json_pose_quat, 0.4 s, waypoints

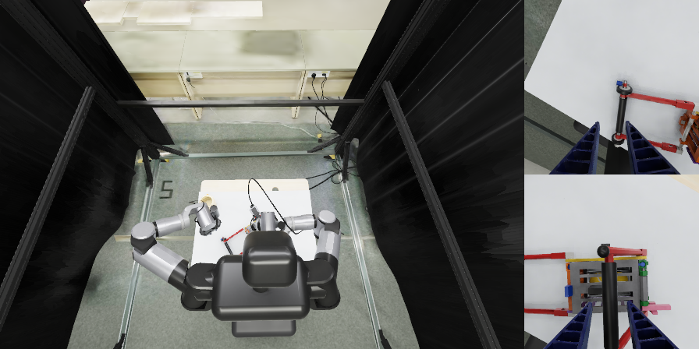R 292 0 208, 29 19 -94, 52 -86 -1, 37. L 253 271 192, -5 7 -100, 60 -79 -8, 28. Camera 40 -1 1440, 42 -1 -91, -2 -100 1
{"right": {"position": [0.292, 0.000, 0.208], "rotation": [0.052, -0.948, -0.264, -0.168], "gripper": 0.037}, "left": {"position": [0.253, 0.271, 0.192], "rotation": [0.040, -0.947, -0.318, 0.013], "gripper": 0.028}}

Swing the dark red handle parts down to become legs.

{"right": {"position": [0.301, 0.006, 0.179], "rotation": [0.053, -0.947, -0.268, -0.168], "gripper": 0.036}}
